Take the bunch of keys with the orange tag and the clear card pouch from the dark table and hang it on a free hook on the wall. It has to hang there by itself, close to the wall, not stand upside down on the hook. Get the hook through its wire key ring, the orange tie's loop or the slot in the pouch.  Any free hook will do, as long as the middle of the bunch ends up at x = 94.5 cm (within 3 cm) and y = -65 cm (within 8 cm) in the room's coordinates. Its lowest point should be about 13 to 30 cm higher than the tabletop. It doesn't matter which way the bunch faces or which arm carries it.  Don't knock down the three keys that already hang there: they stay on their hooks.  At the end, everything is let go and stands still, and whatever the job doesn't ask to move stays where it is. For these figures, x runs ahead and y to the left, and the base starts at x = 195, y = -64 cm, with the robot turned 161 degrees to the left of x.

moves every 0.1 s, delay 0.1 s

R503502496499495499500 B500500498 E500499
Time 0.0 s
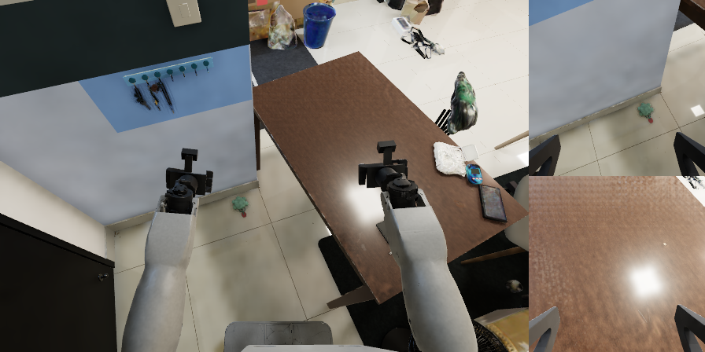C559 R588678368509559580599483501089e581650216 L440684365490562578598518498089e448650214 E500560

R506505491497490498500
R517508484495484495500
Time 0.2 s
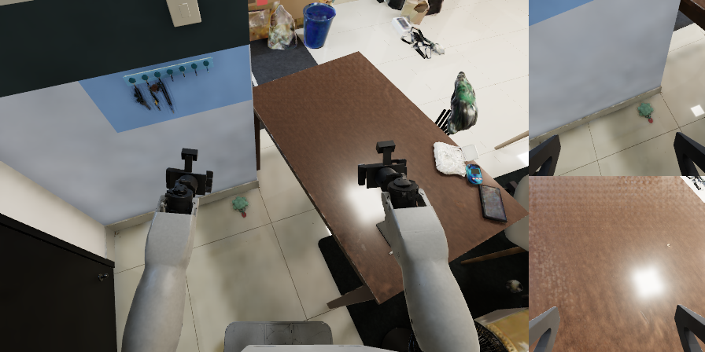C559 R586678368503560580598483509089e586650215 L440684365490562578598518498089e448650214 E500560

R524511479494480494500
R526514473492474493500e582473488
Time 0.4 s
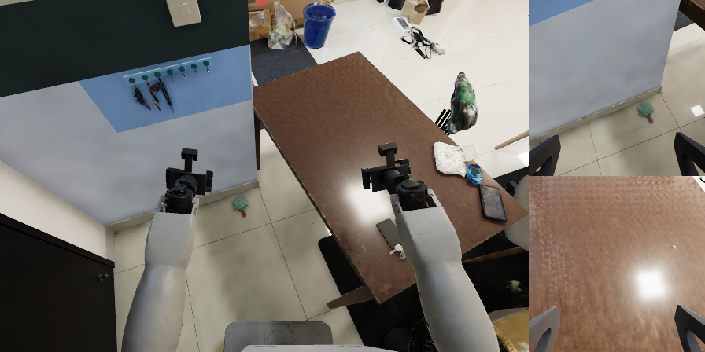C559 R590680366498562579597481517089e593648215 L440684365490562578598518498089e448650214 E500560

R527516469491468492500e590464491
R527516469491467492500e588460495
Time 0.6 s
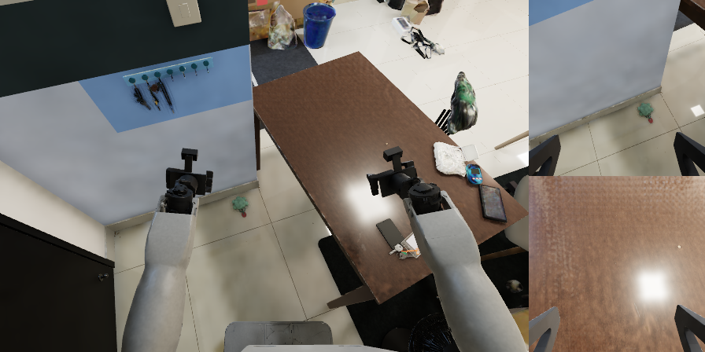C559 R593681362488564576592479533089e606644213 L440684365490562578598518498089e448650214 E500560

R527515471491471492500e576462497
R529516469491469492500e574458501
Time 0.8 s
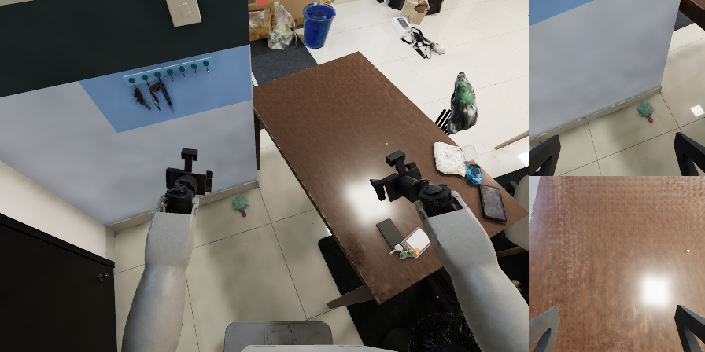C559 R595683359480567571586478546089e616640212 L440684365490562578598518498089e448650214 E500560

R526513473492474493500e560464502
R528514472491473492500e557461505
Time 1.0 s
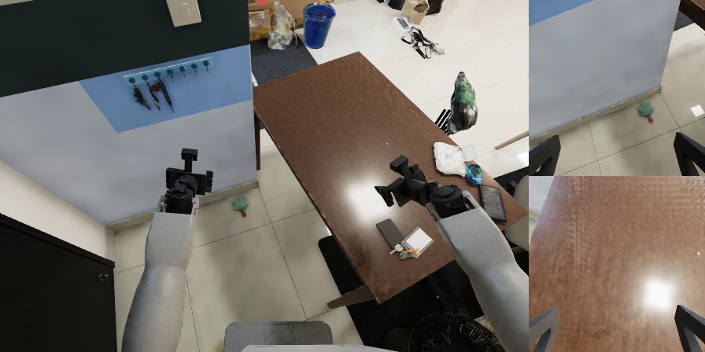C559 R597684356473570567580477556089e623636213 L440684365490562578598518498089e448650214 E500560

R524510478493480493500e542470505
R525511477493477493500e540468509
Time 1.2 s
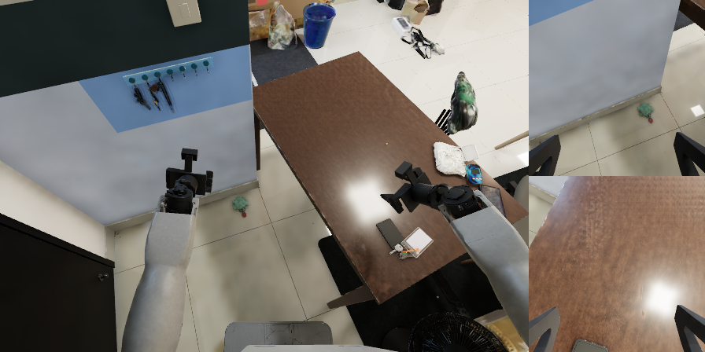C559 R601687351466574558569478569089e632630213 L440684365490562578598518498089e448650214 E500560

R527515475493473493500
R531517474493472492500
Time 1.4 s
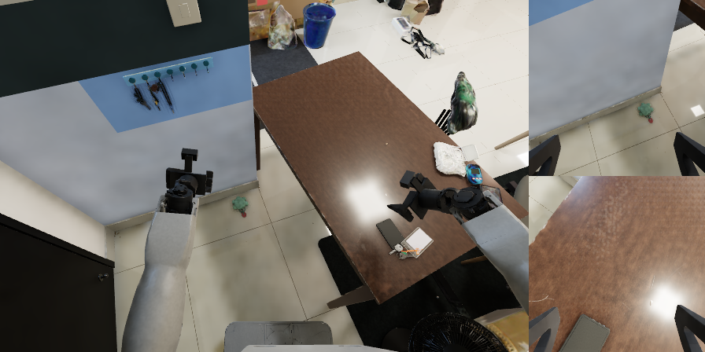C559 R605692343457579543549481585089e641622215 L440684365490562578598518498089e448650214 E500560

R535516476493472492500
R533518475493472493500
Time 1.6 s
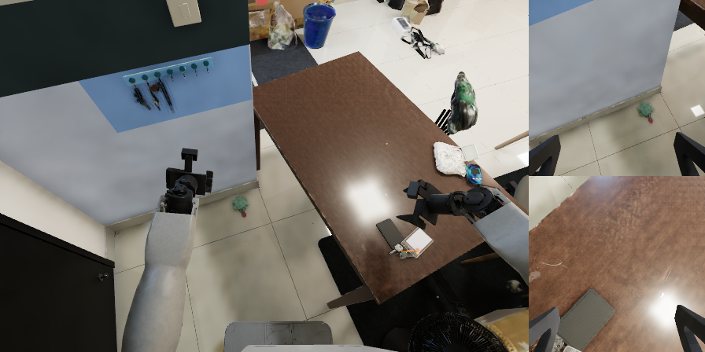C559 R611696337453583529529483594089e646617219 L440684365490562578598518498089e448650214 E500560

R533521474493472493500
R530522474493472493500
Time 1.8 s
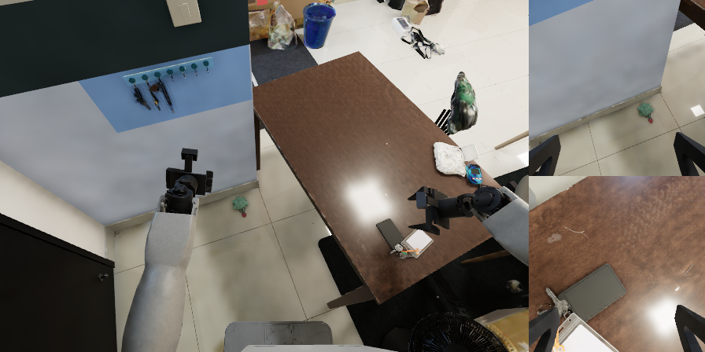C559 R618700331453587514507488599089e649614222 L440684365490562578598518498089e448650214 E500560

R526519476494476494500
R522516481495479495500
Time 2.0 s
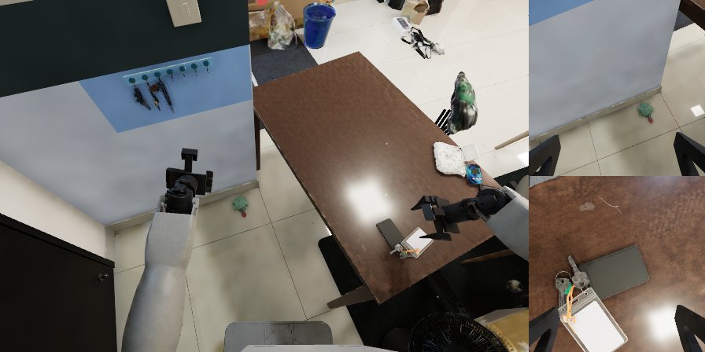C559 R624706325455589501488493599089e650612225 L440684365490562578598518498089e448650214 E500560

R517513484496483496500
R514510489497487497500
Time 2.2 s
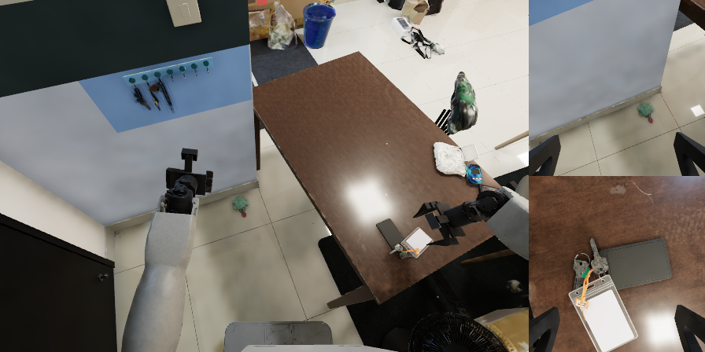C559 R626708322457590494477496597089e650612227 L440684365490562578598518498089e448650214 E500560

R509507492498491498500
R506506494498493498500
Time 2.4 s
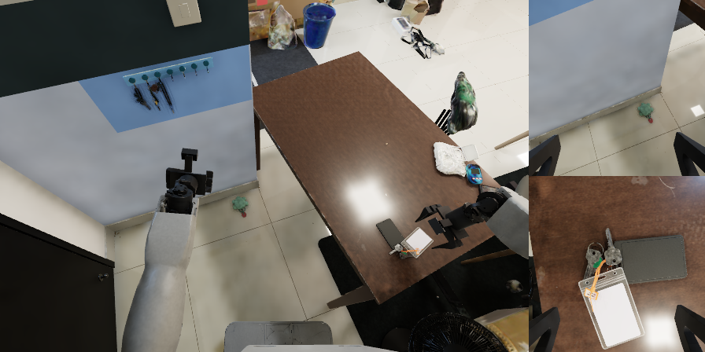C559 R629710319460591489469498595089e650612229 L440684365490562578598518498089e448650214 E500560

R501503497499496500500
R498501500
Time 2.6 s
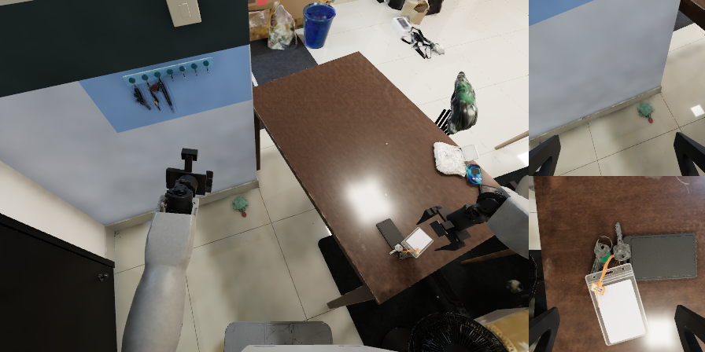C559 R631710318462591486464500593089e650612229 L440684365490562578598518498089e448650214 E500560

R497500501
R497500500
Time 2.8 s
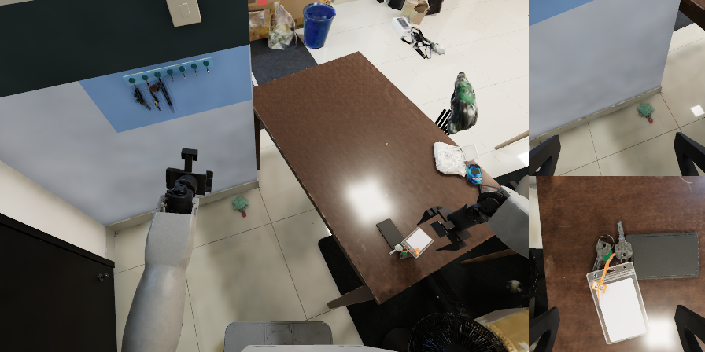C559 R631710318462591485464500593089e649612230 L440684365490562578598518498089e448650214 E500560

R497500500
R498501500
hold
R501513502500494500500
R504525504500487500500
R503530506500485500500
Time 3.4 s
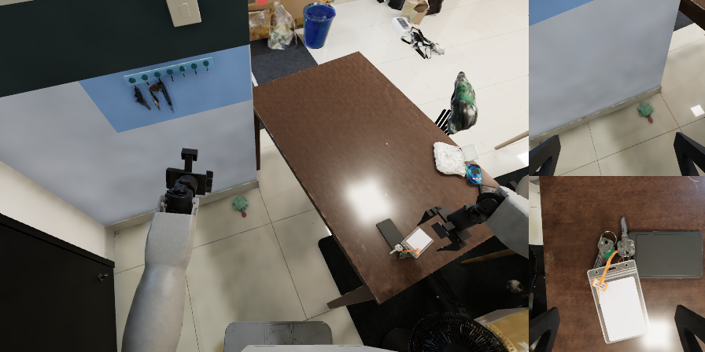C559 R634715318464591482455500589089e647614233 L440684365490562578598518498089e448650214 E500560

R499526508500487501500
R500517508500491501500
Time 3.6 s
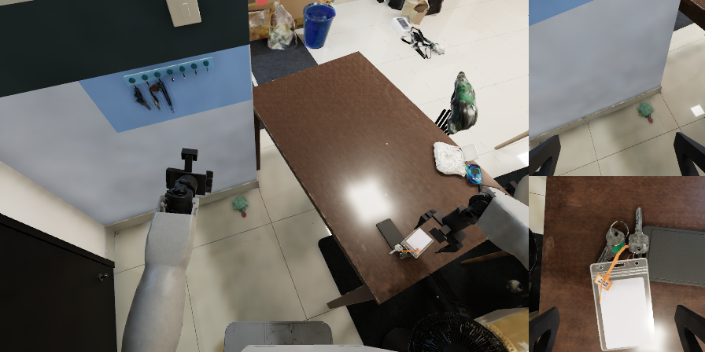C559 R634720318465591478448501585089e644617236 L440684365490562578598518498089e448650214 E500560

R500513507501496500500
R500513504
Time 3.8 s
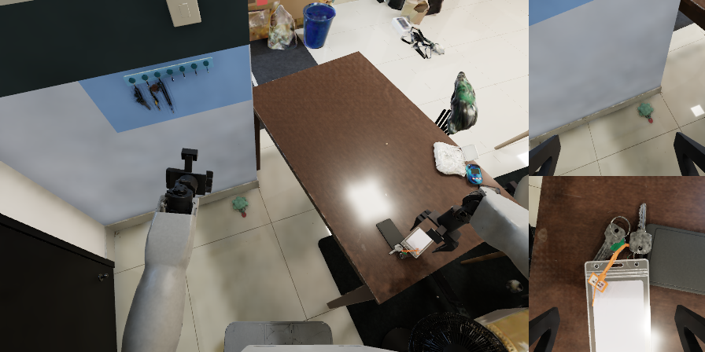C559 R633723319466591476443500582089e641619239 L440684365490562578598518498089e448650214 E500560

R501512501500498500500e496500510
R501511500e498498510
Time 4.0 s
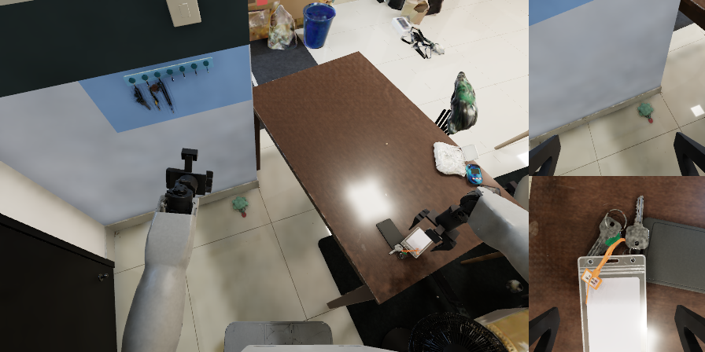C559 R634726320467591477443500582089e639619241 L440684365490562578598518498089e448650214 E500560

R501507504
R502504506
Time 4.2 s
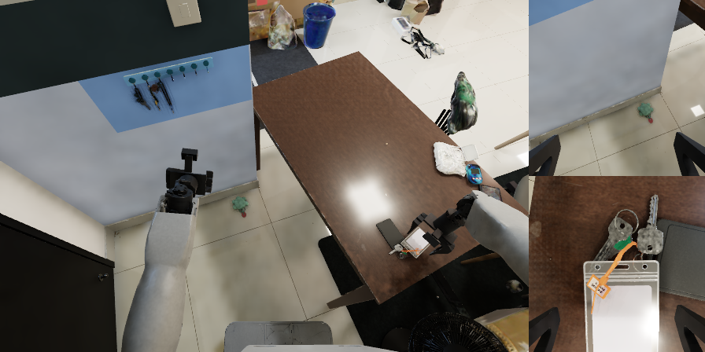C559 R634729319467591475441501581089e639619243 L440684365490562578598518498089e448650214 E500560

R501506503500499500500
R499508501
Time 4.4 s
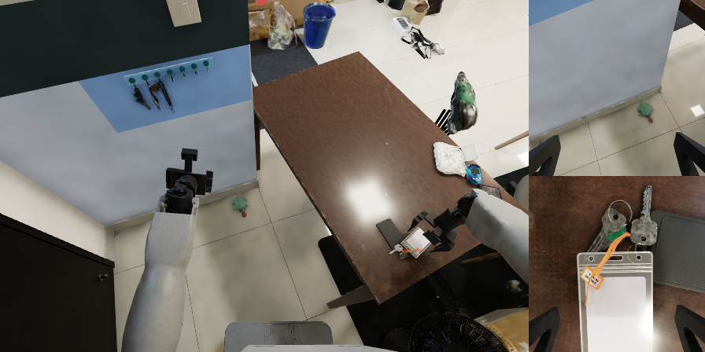C559 R635729320467591476441500581089e638620244 L440684365490562578598518498089e448650214 E500560

R497507500
R497503501e502497505
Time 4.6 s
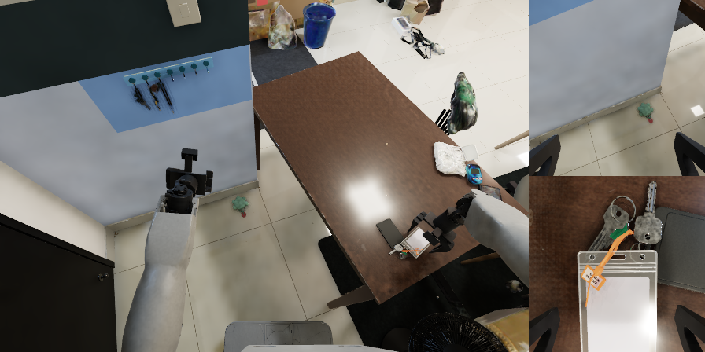C559 R634731320467591475441501581089e637620245 L440684365490562578598518498089e448650214 E500560

Re504495504
R502498503
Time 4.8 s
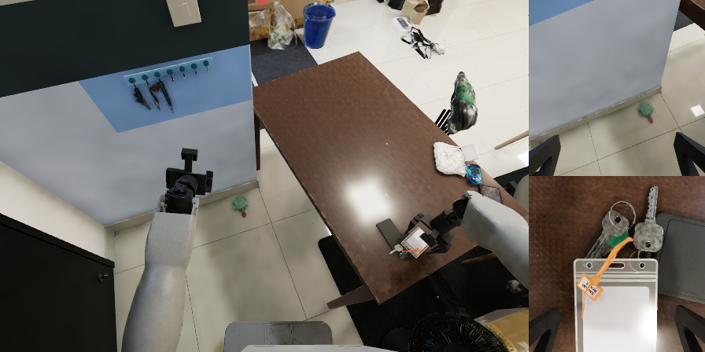C559 R632732319467591474439501579089e637620246 L440684365490562578598518498089e448650214 E500560

R506497504
R504498502
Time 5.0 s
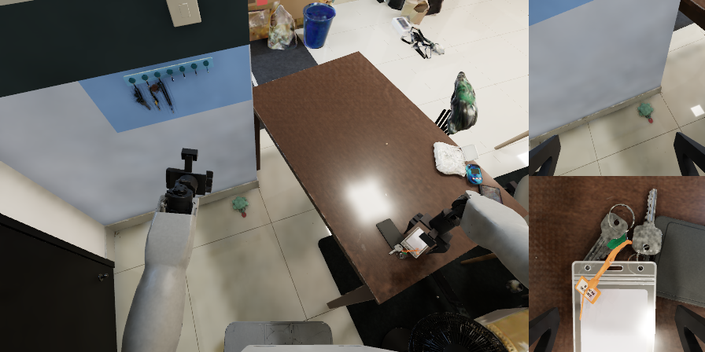C559 R633731320467591475440500580089e637620246 L440684365490562578598518498089e448650214 E500560

hold
hold
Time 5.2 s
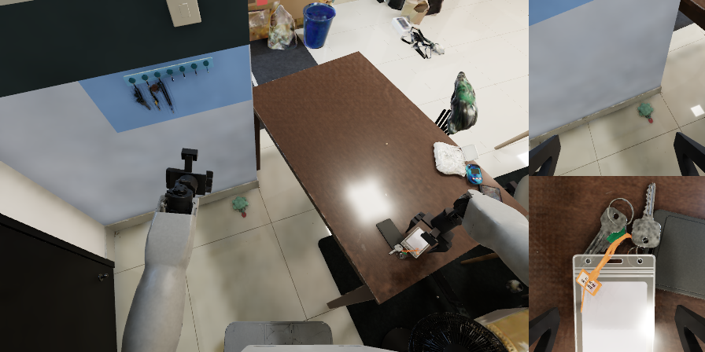C559 R634731320467591475440501580089e637620246 L440684365490562578598518498089e448650214 E500560

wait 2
R502503500500499500495
R503505501501498500495
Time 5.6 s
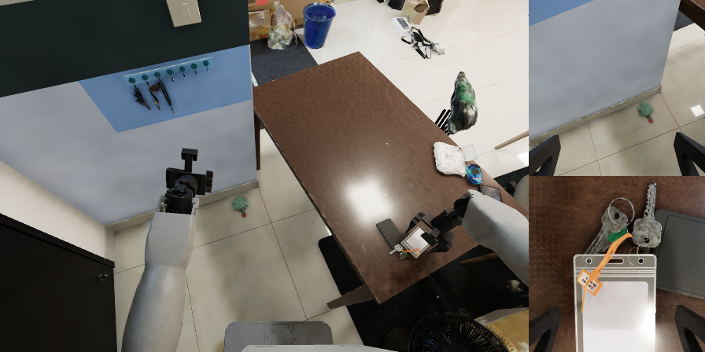C559 R634731320467591475440500580088e637619246 L440684365490562578598518498089e448650214 E500560

R501504501500499500492
R498504501500499500495
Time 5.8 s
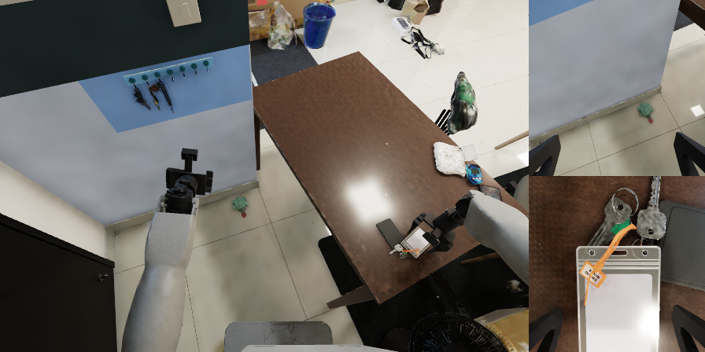C559 R636732320468592476440500580083e637619247 L440684365490562578598518498089e448650214 E500560

R495506501
R496508500e498498507
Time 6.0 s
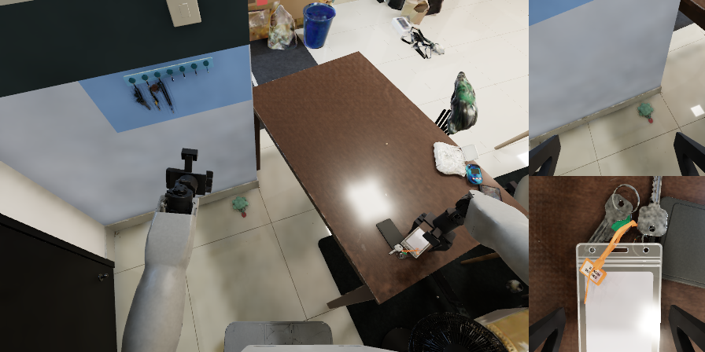C559 R636733321468592476440500580080e636620248 L440684365490562578598518498089e448650214 E500560

R497508499e499497508
R500504502
